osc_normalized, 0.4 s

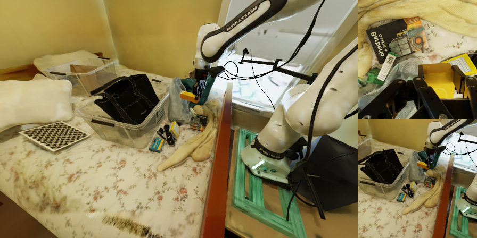R 404 -134 276, -6 2 -100, 14 99 1, 42. Camera 260 490 596, 30 -72 -63, -90 -44 7

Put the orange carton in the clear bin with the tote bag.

[0.321, 0.567, 0.145, 0.036, 0.044, 0.277, 0.93]
